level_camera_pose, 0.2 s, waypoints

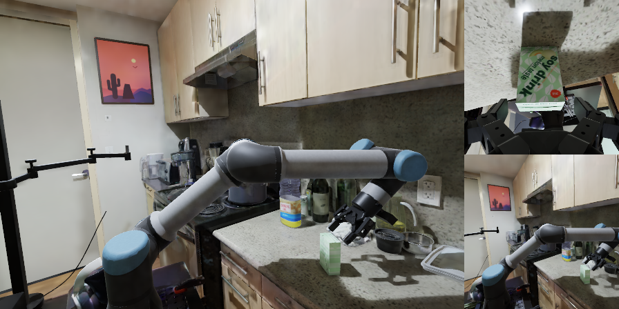R 324 359 703, -71 70 -5, 6 -1 -100, 84. Camera 476, -1 11 99, 100 6 0
R581590426429570495506499400084

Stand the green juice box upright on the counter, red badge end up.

R585575426430571496505499400085
